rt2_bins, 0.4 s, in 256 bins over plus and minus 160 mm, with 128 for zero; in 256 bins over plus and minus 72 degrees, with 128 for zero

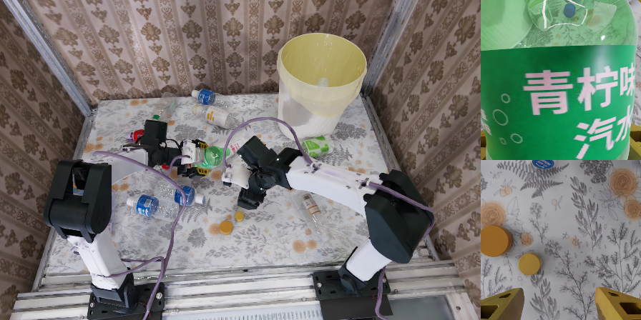R 252 -33 109, 17 39 -90, 95 -30 5, 50. L 375 76 108, 12 -88 -47, -94 5 -33, 58. Camera -117 -11 860, 54 -2 -84, -7 -100 -2

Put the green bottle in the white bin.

0 147 128 158 156 118 124 109 128 128 128 128 128 128 205
